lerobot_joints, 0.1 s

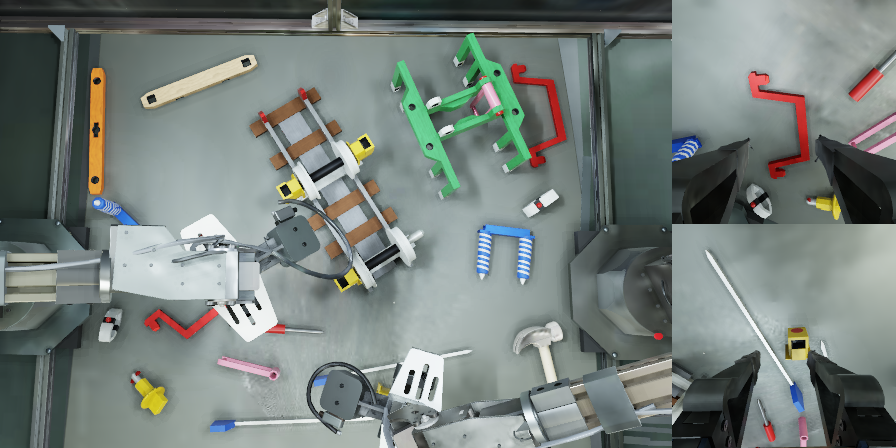R joints 22 12 14 -4 61 42, -149 -100 78, 3 5 -100, -96 29 -1, 44. L joints 2 5 15 -1 78 -32, 6 142 123, -1 15 -99, -84 -53 -8, 43. Camera -4 0 845, 13 -1 -99, 1 -100 1
{"right_j1.pos": 22.4, "right_j2.pos": 12.2, "right_j3.pos": 13.8, "right_j4.pos": -3.6, "right_j5.pos": 61.3, "right_j6.pos": 42.1, "right_grip.pos": 66, "left_j1.pos": 2.2, "left_j2.pos": 4.8, "left_j3.pos": 15.4, "left_j4.pos": -0.6, "left_j5.pos": 78.1, "left_j6.pos": -31.5, "left_grip.pos": 65}

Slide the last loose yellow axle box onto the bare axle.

{"right_j1.pos": 22.4, "right_j2.pos": 13.2, "right_j3.pos": 13.3, "right_j4.pos": -2.9, "right_j5.pos": 60.9, "right_j6.pos": 40.9, "right_grip.pos": 65, "left_j1.pos": 2.2, "left_j2.pos": 4.8, "left_j3.pos": 15.4, "left_j4.pos": -0.6, "left_j5.pos": 78.1, "left_j6.pos": -31.5, "left_grip.pos": 66}
